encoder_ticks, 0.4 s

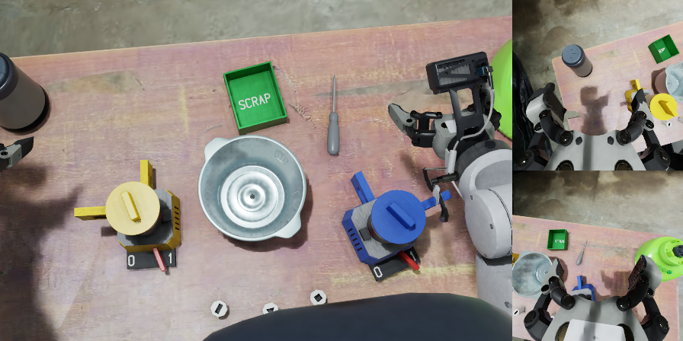R joints -88 -78 93 -126 -76 -2 64, 459 -248 264, 80 12 -58, 14 -99 0, 121. L joints 76 -78 -116 -111 58 -32 -81, 463 377 272, 69 -18 -70, -26 -97 0, 121. Camera 194 27 1082, 22 -2 -98, -9 -100 0
1043,1157,3105,614,1187,2023,2776,121,2916,1155,725,784,2703,1685,1124,121

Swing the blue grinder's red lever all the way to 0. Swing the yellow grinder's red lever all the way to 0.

982,1192,3178,620,1264,1945,2734,121,2838,1363,823,919,2583,1764,1052,121
